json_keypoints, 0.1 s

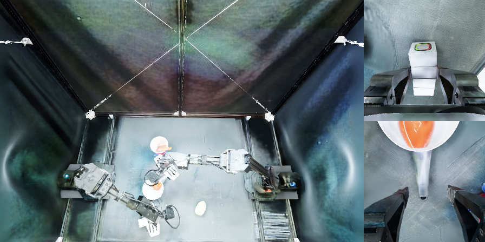R 41 72 66, -9 10 -99, 74 68 0, 55. L -204 160 24, -6 19 -98, -96 -29 0, 36. Camera -226 7 1235, 45 -1 -89, 0 -100 2
{"right": {"points": [52.4, 60.1, 185.2, 13.6, 46.6, 66.3, 69.2, 97.7, 66.4]}, "left": {"points": [-196.2, 137.5, 141.7, -230.4, 152.3, 24.2, -176.7, 168.6, 24.1]}}

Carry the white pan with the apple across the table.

{"right": {"points": [45.8, 57.0, 183.0, 8.0, 44.1, 64.0, 61.1, 95.6, 64.5]}, "left": {"points": [-197.5, 137.3, 140.7, -214.3, 158.0, 23.3, -195.2, 163.7, 23.3]}}
